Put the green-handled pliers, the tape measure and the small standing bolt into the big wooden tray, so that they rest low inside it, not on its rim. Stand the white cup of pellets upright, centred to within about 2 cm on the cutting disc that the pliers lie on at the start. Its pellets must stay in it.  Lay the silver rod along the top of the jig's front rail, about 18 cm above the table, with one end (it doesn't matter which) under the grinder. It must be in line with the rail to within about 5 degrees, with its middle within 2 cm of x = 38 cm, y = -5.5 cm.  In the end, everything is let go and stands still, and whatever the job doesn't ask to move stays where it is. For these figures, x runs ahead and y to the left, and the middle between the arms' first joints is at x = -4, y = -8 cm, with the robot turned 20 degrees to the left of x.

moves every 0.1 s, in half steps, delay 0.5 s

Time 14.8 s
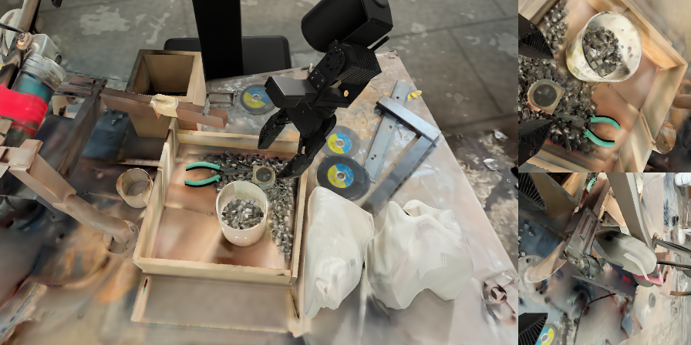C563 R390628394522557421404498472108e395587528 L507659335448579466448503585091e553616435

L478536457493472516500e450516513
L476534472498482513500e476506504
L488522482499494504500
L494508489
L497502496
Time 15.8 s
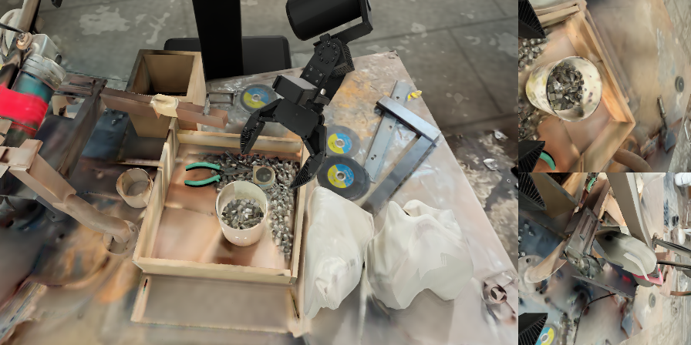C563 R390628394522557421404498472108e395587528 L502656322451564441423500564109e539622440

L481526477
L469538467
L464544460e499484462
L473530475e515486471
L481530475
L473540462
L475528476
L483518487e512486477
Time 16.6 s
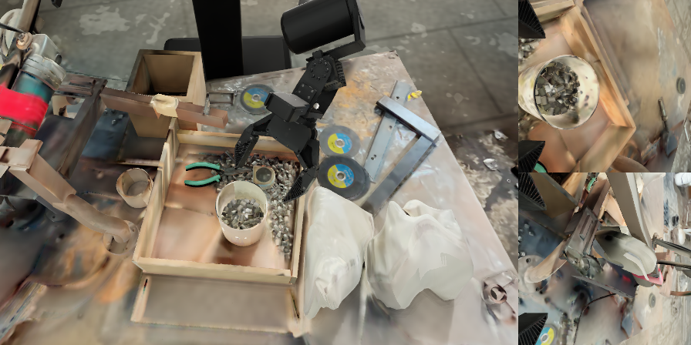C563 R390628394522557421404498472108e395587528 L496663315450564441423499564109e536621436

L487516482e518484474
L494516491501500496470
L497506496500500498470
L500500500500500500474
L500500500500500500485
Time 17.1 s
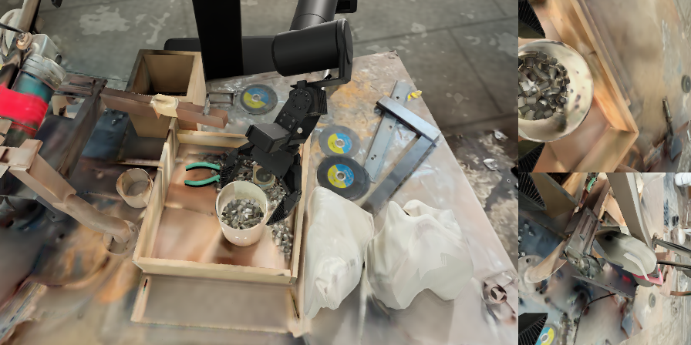C563 R390628394522557421404498472108e395587528 L491670309450564441423499564109e535618429

L500500500500500500485
L500500500500500500484
L497492492
L495484487
L494464479
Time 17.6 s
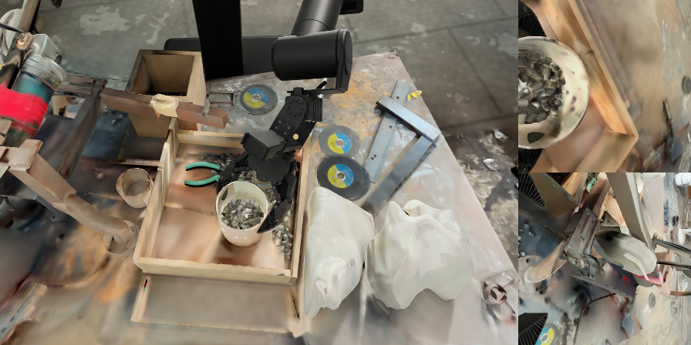C563 R390628394522557421404498472108e395587528 L491672308451564441423500564095e537616426

L493446473e518476468
L494424477e528478475
L496404480492504499490
L496412489492502501490
L493426497492502503490
L495450497494502503490
L499468492494500501490
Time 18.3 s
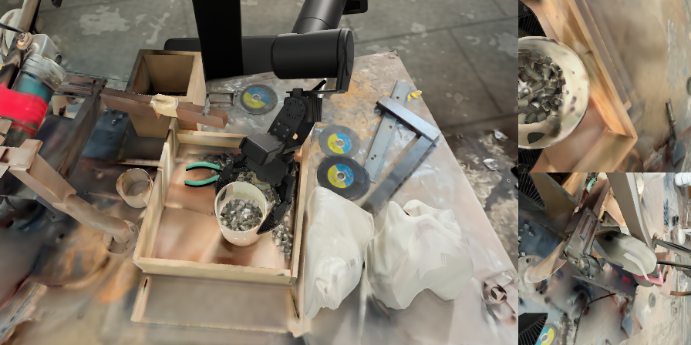C563 R390628394522557421404498472108e395587528 L491668307452567444423498563095e539614423

L498478490494500501490
L496474489494500501490e509494496
L495474487494500503490
L497472486492502501490
L496478489494502501490
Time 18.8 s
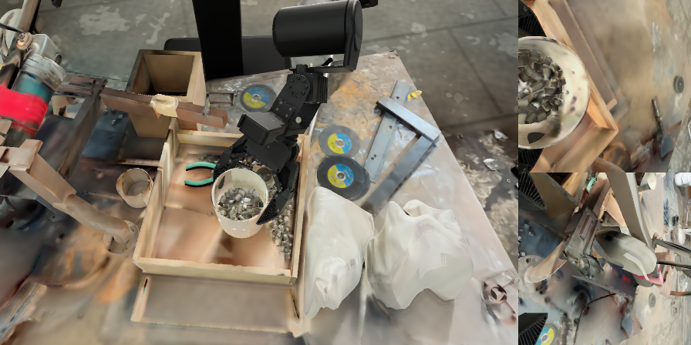C563 R390628394522557421404498472108e395587528 L491658308452567444423499564095e542613422

L497488494
L499496496
hold
hold
hold
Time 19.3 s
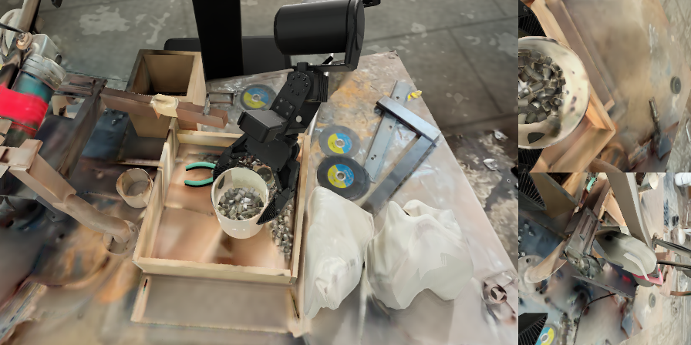C563 R390628394522557421404498472108e395587528 L490655307451565442423500564095e543612422

hold
hold
hold
hold
L505492513
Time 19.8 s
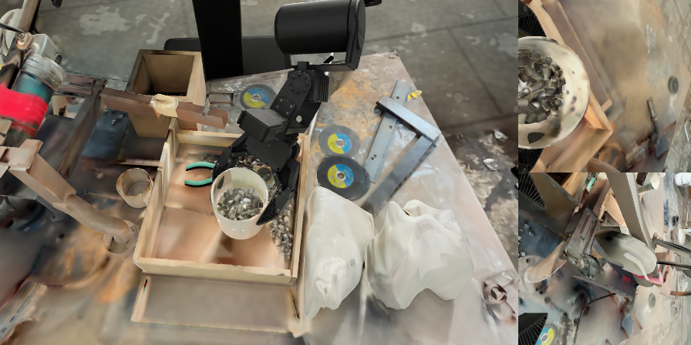C563 R390628394522557421404498472108e395587528 L490655306451565442424500564095e544612423

L511486524
L521482547500502500490
L530484564
L536486583500504502490
L538488595500508502490e561514574
L535496603502508500490
L533500604502506498490
L524506607502506500490
L520510610502506500490
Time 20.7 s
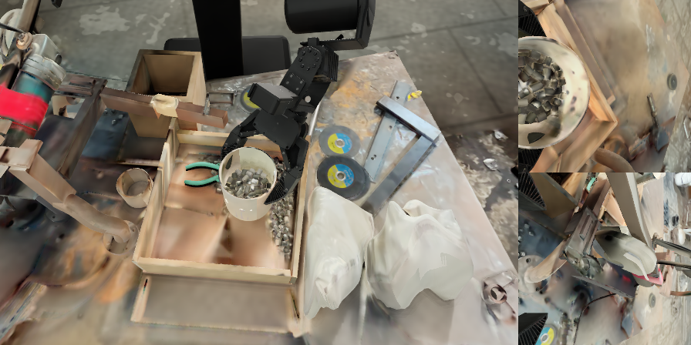C563 R390628394522557421404498472108e395587528 L495650318450564442425500566095e551615432

L516518611502506500490
L510518610502506500490
L502526611502508500490
L498532610502508500490
L494540609502506500490
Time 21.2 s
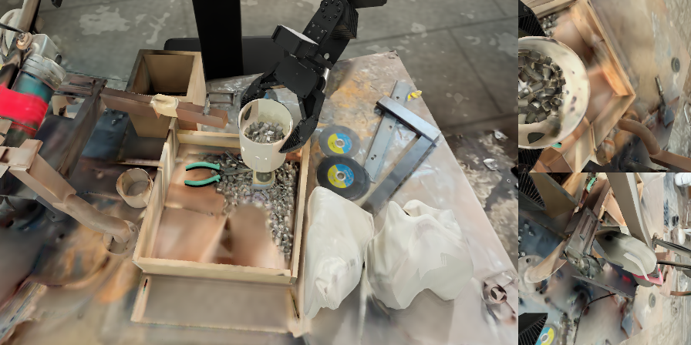C563 R390628394522557421404498472108e395587528 L502649344446565446429500571095e563616453

L489544608502506500490
L484550601
L481556593
L480556577
L478554567506502501490
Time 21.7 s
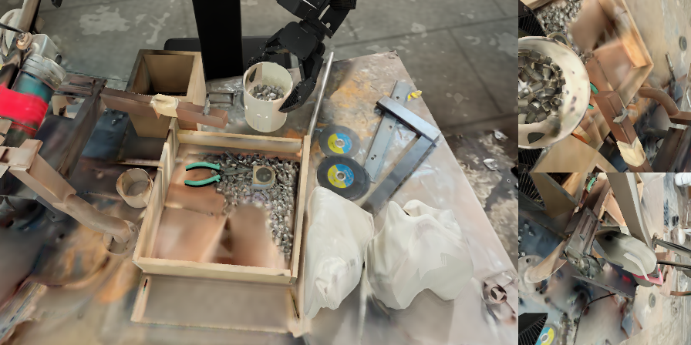C563 R390628394522557421404498472108e395587528 L502654369443564449434501575095e569613477

L484550548
L488546533e484498525
L491534520e485502517
L493528516
L496518511
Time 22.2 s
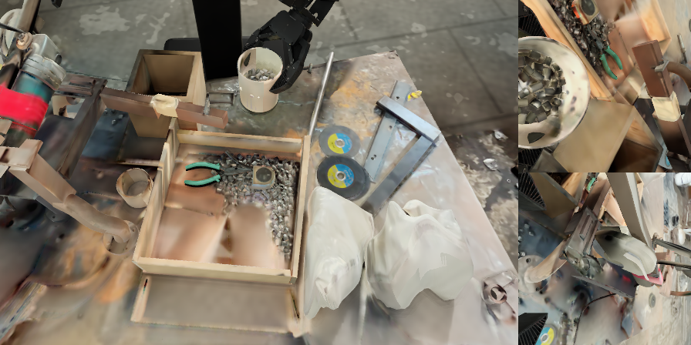C563 R390628394522557421404498472108e395587528 L498666388442565450436501577095e570607494

L498512509
L497506507500500502514
L497504507500500502515
L498506509502500500512
L505520515506498497506
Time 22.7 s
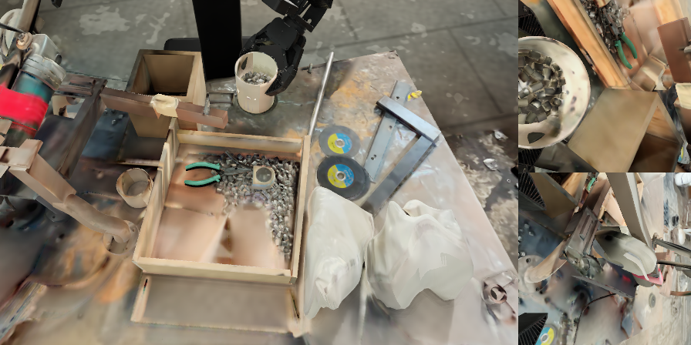C563 R390628394522557421404498472108e395587528 L497673392442565451436501577095e568607497

L505520515506498499500
L503516514
L501510508
L501504504
L501502504
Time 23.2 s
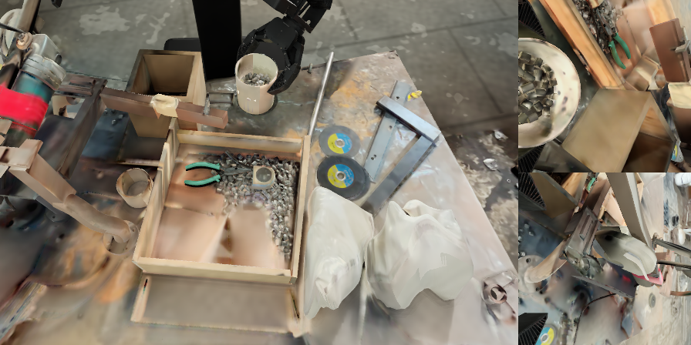C563 R390628394522557421404498472108e395587528 L496671391441563449436502577109e568607497

hold
hold
hold
hold
L512494510
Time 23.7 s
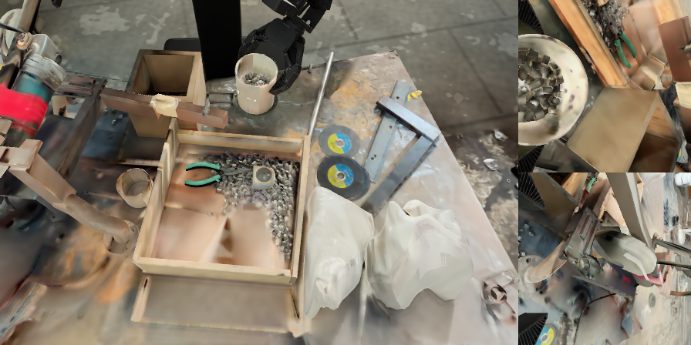C563 R390628394522557421404498472108e395587528 L496673392441564450436500577109e568606498

L524488518
L549486536
L568488550
L589498561503508493500
L595502562506516491500
L602502556508524486460
L604504554507530484460
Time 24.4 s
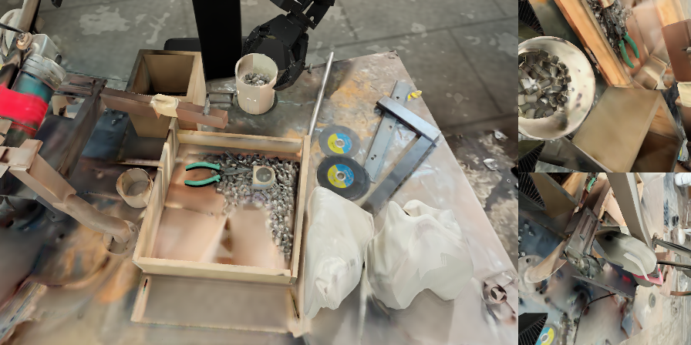C563 R390628394522557421404498472108e395587528 L501671396441563450436500576109e570601501

L604504548507532482460
L602506546507530484460
L584510535506522489464e517472495
L568516526504514491474
L537518513501506496486
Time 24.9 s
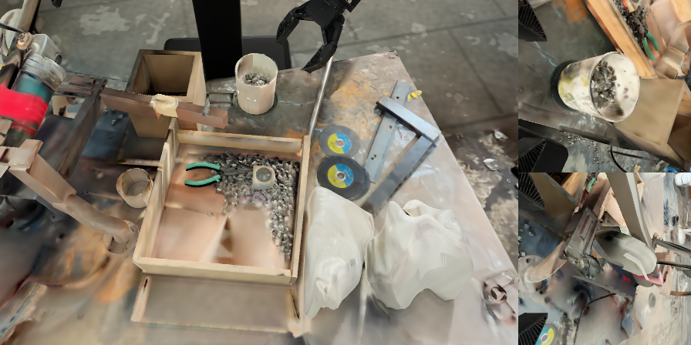C563 R390628394522557421404498472108e395587528 L523670411438570464450500587089e580585507

L518520507500502498495
L505512503
hold
hold
hold
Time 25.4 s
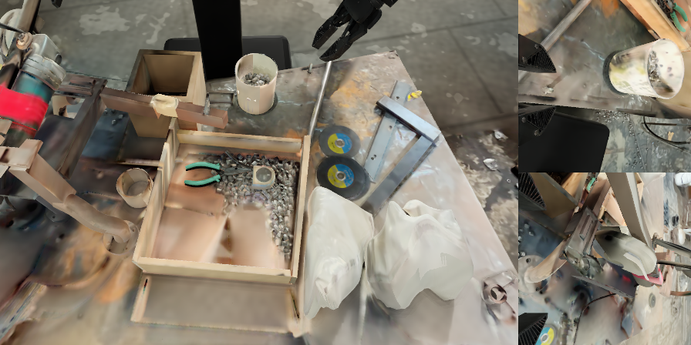C563 R390628394522557421404498472108e395587528 L542673420440577478466500594038e586577505

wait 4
L491510496
L482522493
L472534493
L468542490
L472534491
L480522493
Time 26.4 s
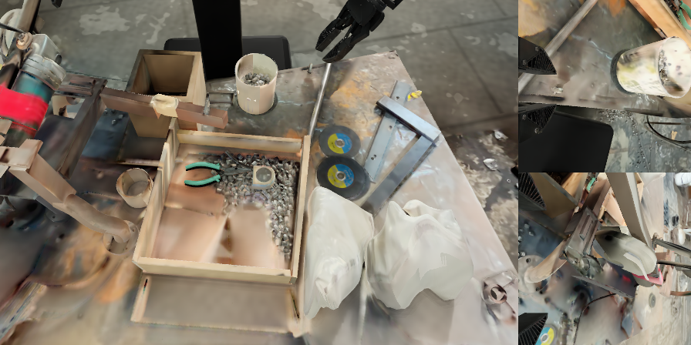C563 R390628394522557421404498472108e395587528 L542675420440577478466500594037e586578504

L491510496500500500464
L498504498500500500464
L502502500500498500474
L500502500500498500493
L500502502502500500494
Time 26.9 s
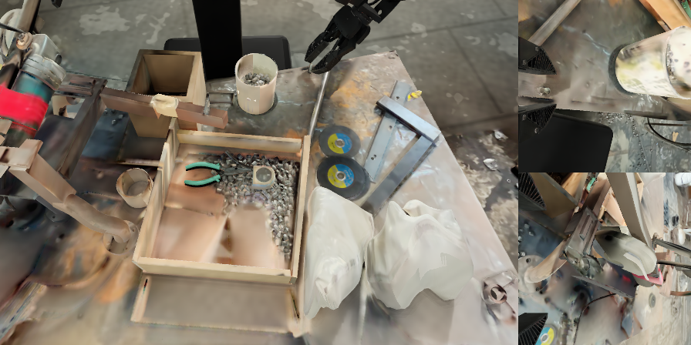C563 R390628394522557421404498472108e395587528 L535683418439576478466500594037e586583500

L500502502502500500494
L500502502500500500494
L500480502
L500460502
L500444498
